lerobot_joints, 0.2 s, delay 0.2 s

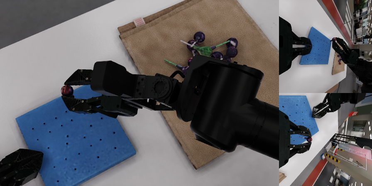R joints -29 -22 43 -95 -12 34 15, 571 31 86, 61 61 -50, 78 -59 23, 25. L joints -20 42 -30 -87 12 16 -52, 489 145 27, 28 -73 -62, -94 -33 -3, 0. Camera 236 38 745, 36 -19 -91, -46 -89 0
{"right_j1.pos": -29.3, "right_j2.pos": -21.7, "right_j3.pos": 43.5, "right_j4.pos": -94.9, "right_j5.pos": -11.9, "right_j6.pos": 34.3, "right_j7.pos": 14.9, "right_grip.pos": 26, "left_j1.pos": -20.4, "left_j2.pos": 41.7, "left_j3.pos": -29.7, "left_j4.pos": -86.6, "left_j5.pos": 11.9, "left_j6.pos": 16.0, "left_j7.pos": -52.4, "left_grip.pos": 0}

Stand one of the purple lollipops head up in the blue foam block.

{"right_j1.pos": -28.7, "right_j2.pos": -22.4, "right_j3.pos": 43.3, "right_j4.pos": -95.7, "right_j5.pos": -12.0, "right_j6.pos": 34.2, "right_j7.pos": 14.9, "right_grip.pos": 0, "left_j1.pos": -19.6, "left_j2.pos": 42.0, "left_j3.pos": -30.1, "left_j4.pos": -86.2, "left_j5.pos": 11.2, "left_j6.pos": 16.8, "left_j7.pos": -51.4, "left_grip.pos": 0}
